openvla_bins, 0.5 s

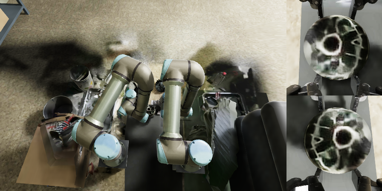R 111 140 1481, -23 44 87, 7 -88 46, 53. L -12 132 1485, 27 47 84, -8 88 -47, 53. Camera 1413, 0 -46 -89

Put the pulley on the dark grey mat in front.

132 132 136 128 128 128 153 126 133 137 128 128 128 153
